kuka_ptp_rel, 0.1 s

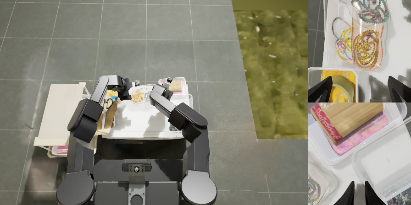R joints -56 8 72 -59 -56 -77 71, 554 -132 103, 20 -24 -95, -49 -86 12, 14. L joints 57 -12 -44 41 31 -64 -59, 570 88 127, 8 -33 -94, -99 -15 -4, 76. Camera 19 -44 1311, 38 -1 -92, 0 -100 1

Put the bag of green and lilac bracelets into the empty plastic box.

R: GRIP(6.9)
L: GRIP(75.8)
